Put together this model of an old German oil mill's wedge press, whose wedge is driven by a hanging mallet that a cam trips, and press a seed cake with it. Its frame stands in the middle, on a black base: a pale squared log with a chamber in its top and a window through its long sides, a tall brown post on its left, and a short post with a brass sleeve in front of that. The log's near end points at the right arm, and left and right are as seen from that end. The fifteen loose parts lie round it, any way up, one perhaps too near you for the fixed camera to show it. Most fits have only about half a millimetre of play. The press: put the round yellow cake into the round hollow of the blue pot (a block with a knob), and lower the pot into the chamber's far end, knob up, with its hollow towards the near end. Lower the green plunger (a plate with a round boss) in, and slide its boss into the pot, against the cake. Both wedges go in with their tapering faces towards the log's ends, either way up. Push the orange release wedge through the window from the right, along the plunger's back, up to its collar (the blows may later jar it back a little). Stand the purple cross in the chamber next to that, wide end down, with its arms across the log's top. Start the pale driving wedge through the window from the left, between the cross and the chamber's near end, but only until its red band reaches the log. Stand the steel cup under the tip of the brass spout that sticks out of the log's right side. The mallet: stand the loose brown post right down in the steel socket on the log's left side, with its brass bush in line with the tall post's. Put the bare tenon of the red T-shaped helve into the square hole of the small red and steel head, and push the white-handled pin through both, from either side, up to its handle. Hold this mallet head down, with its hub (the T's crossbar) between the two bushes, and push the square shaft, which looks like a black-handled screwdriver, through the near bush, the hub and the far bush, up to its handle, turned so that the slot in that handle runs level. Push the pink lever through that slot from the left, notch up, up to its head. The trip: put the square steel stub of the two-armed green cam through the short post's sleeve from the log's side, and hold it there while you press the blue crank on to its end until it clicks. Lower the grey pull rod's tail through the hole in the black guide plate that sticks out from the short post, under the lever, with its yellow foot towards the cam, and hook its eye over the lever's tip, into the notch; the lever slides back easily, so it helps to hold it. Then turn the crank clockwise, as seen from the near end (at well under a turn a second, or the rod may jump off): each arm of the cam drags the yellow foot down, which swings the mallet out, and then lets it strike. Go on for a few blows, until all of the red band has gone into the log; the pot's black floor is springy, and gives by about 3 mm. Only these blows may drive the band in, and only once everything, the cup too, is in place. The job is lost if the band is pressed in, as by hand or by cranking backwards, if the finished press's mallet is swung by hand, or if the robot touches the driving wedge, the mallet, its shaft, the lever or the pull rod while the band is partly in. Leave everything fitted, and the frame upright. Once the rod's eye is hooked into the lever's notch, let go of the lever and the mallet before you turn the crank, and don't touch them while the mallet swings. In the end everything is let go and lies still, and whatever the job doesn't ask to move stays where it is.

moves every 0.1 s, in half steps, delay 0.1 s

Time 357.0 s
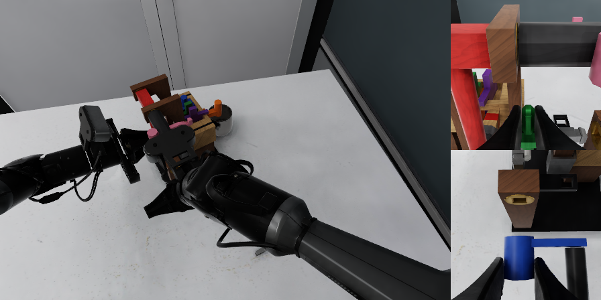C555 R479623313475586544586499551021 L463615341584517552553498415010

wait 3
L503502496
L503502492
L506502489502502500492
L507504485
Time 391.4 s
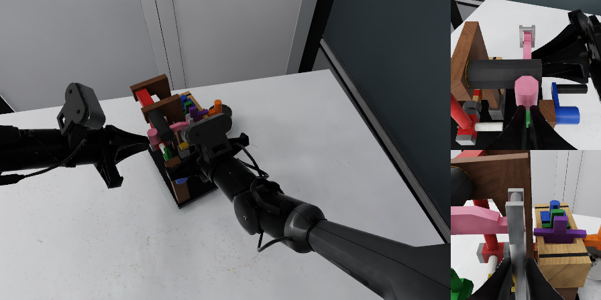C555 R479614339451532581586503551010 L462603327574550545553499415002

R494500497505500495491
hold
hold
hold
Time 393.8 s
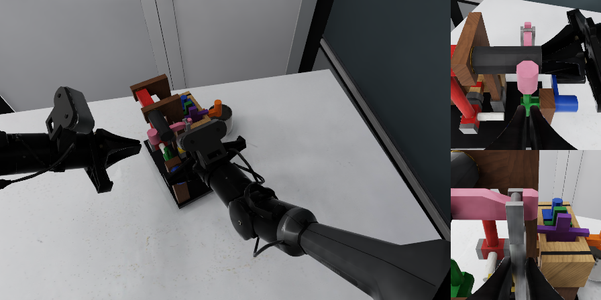C555 R478616339452531582586499551010 L458603326573551545553499415002

hold
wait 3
R502500500502500500514
R502500500500500500510
R500500500500500500507
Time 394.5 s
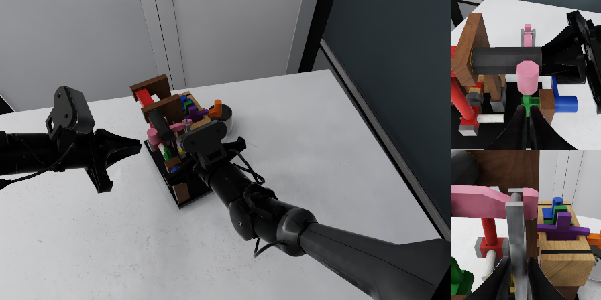C555 R478617339452531582586499551015 L458603326573550546553499415002

hold
hold
hold
R506494487 L485500491
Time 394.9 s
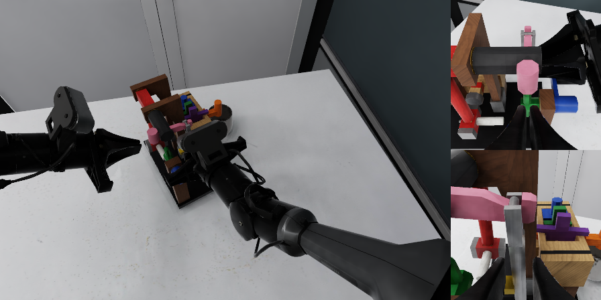C555 R478617339452531582586499551019 L458603326573550546553499415002

R515486472 L468502484
R527476450 L454520486493490505508
R532470432 L447538491488482512508
R524478443 L458536497488484512505
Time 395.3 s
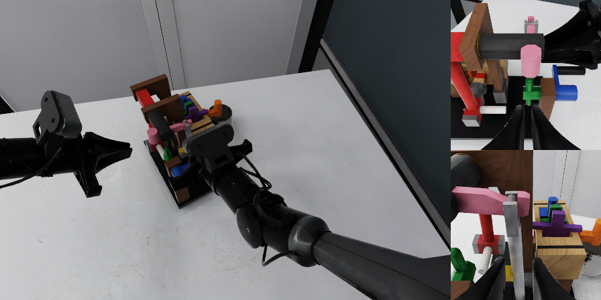C555 R481614335452531582586499550019 L453604323572552546555498416007

R523488437500500500509 L453544504487478518514
R524496429500498502509 L444552509484472522513
R523498437502498502505 L448546507486474520506
R520514441502500502505 L444546509488472520508
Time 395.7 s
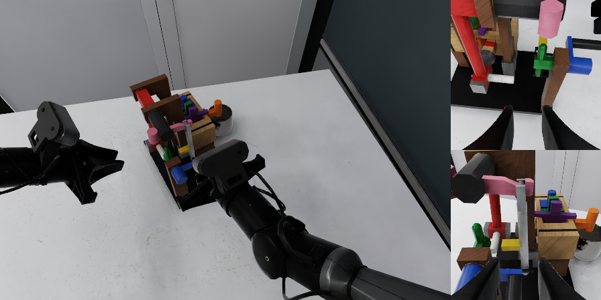C555 R486612324452531582586500551027 L447611322563561548563497423022

R520532443 L441544510490470521508
R520540444500500500500 L443540511490470521500
R509546471498502498500 L433542513492466523500
R501548496496502497500 L423542513494462525500
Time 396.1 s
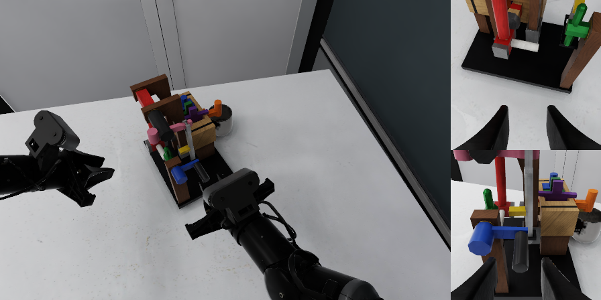C555 R489618315452532582586498551031 L438618323549570552574499433030

R495532505 L412538518499456528500
R496520501 L407530521505454529500
R498506500 L407518525511454528500
L409508525517456529500
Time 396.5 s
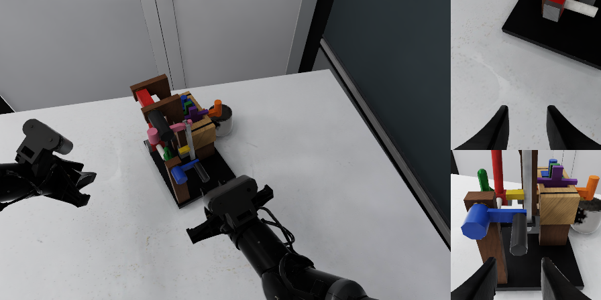C555 R489623315453533582587499550031 L425624324525577559587509451030

L418492529524460526500
L428478532531464523500
L449462538540474515500
L471450542547482510500
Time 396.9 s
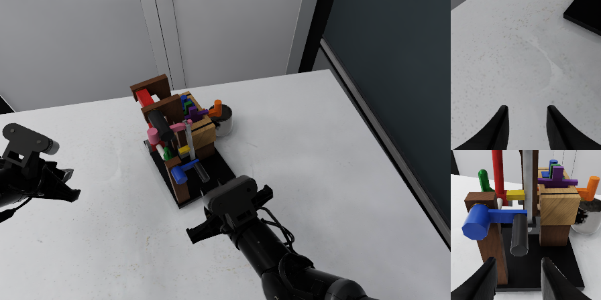C555 R489623315453533582587499550031 L411624327500572569593525473030

L501440541552494503500
L524432539556502495500
L550430529553514487500
L568432520548522482500
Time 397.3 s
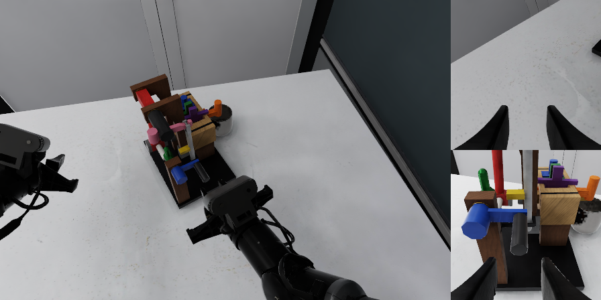C555 R489623315453533582587499550031 L410618332495553584594532486030

L588442507539532476500
L600452495531538475500
L578466493522528479500
L580476485514530478500
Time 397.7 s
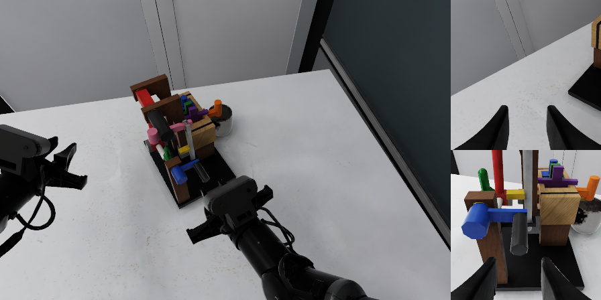C555 R489623315453533582587499550031 L420611333511536592595524479030

L587482478510534477500
L579484479508532479500
L580486471505534481500
L577490466501532480500
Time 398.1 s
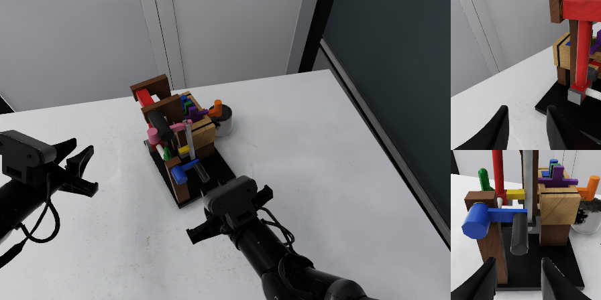C555 R489623315453533582587499550031 L430609330527531591593516467030

L575492464499532480500
L557494473500524486500
L551494476500522488500
L546494477500522490500
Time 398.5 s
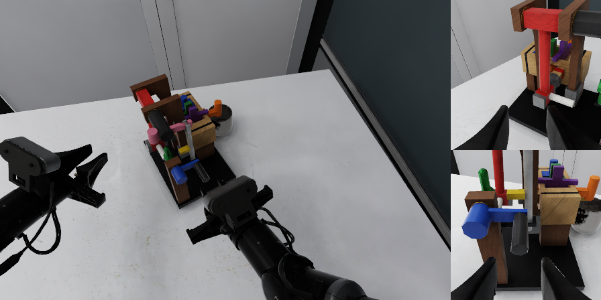C555 R489623315453533582587499550031 L438609326540529587590507457030

L547494475500522490500
L542494477500520490500
L538496480500516490500
L536496482499514492500
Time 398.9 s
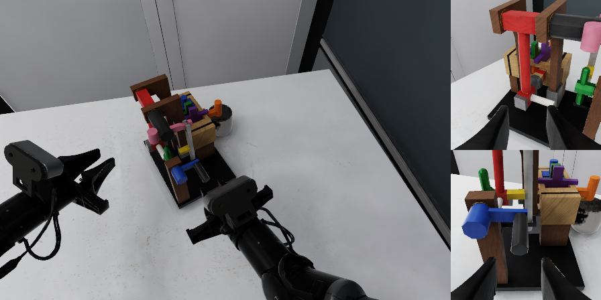C555 R489623315453533582587499550031 L442609323547528584587503450030

L536494482501514492500
L534494481501516492500
L533494483501516492500
L527496486501512494500
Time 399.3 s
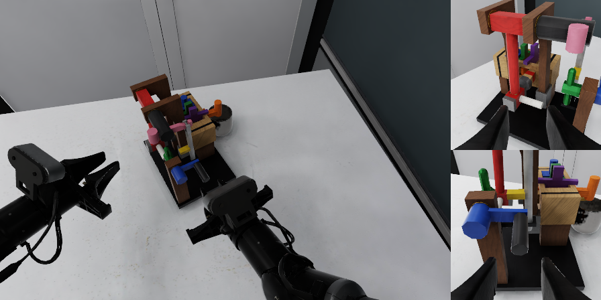C555 R489623315453533582587499550031 L445609321551527582585500447030

L520496489501510496500
L518498491500508498500
L517496493501508496500
L517496493501508496500
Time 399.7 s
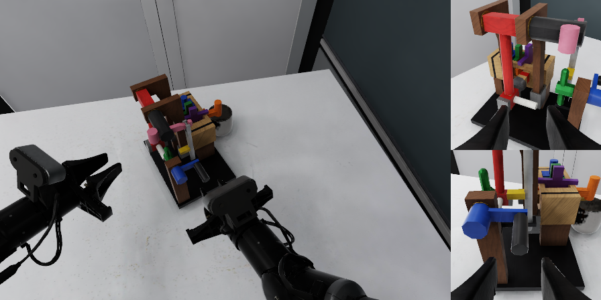C555 R489623315453533582587499550031 L445609321553526581584499446030

L517496493501508496500
L515498494500506498500
L511500498
L504500499
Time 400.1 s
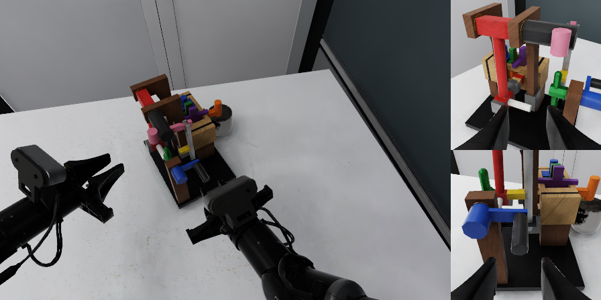C555 R489623315453533582587499550031 L447608320555525580582499443030

hold
hold
hold
hold
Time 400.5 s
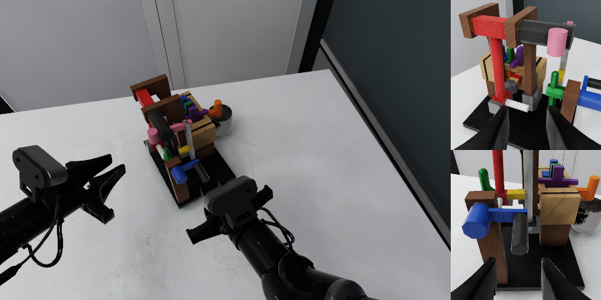C555 R489623315453533582587499550031 L448608320556525579582498443030

R492502513
R486502524
R483498530
R485494530
R488496524
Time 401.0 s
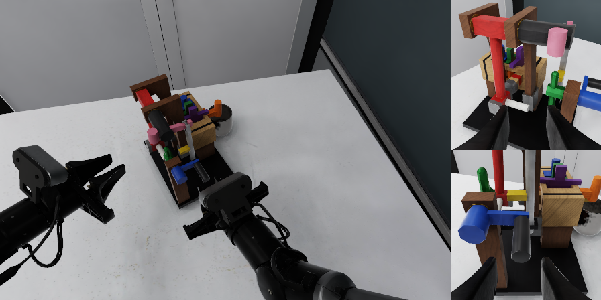C555 R487624318453533582586498550031 L448608320556525579582498443030

R490498521
R491498519
R493498515
R493496517
